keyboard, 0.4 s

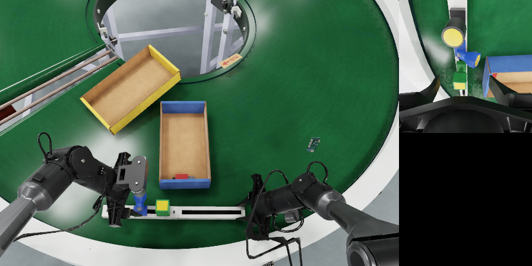R 154 831 222, -55 84 0, -2 -2 100, 30. L -105 739 232, 47 88 -1, 2 0 100, 77. Camera 850, 5 88 48, 100 -5 0

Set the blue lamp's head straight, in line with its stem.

R> d2 f2 s1 x30 L> d1 f31 s3 l3
